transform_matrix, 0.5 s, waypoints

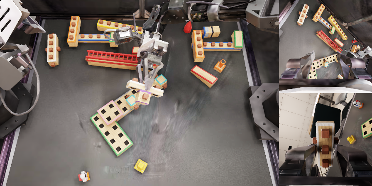R 3 -11 200, -96 22 -20, 26 29 -92, 31. L 57 244 329, 51 -25 -82, 43 -75 50, 53. Camera -254 2 729, 41 0 -91, 1 -100 0
right matrix: 0.140 0.260 -0.955 0.003 0.933 0.289 0.216 -0.011 0.332 -0.921 -0.202 0.200; gripper: 0.031
left matrix: 0.744 0.432 0.510 0.057 0.609 -0.752 -0.252 0.244 0.275 0.499 -0.822 0.329; gripper: 0.053

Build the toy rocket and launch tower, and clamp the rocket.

right matrix: -0.499 0.454 -0.738 -0.051 0.715 0.697 -0.054 -0.054 0.489 -0.555 -0.672 0.128; gripper: 0.000
left matrix: 0.366 0.912 0.186 0.018 0.913 -0.314 -0.259 0.275 -0.178 0.265 -0.948 0.292; gripper: 0.054
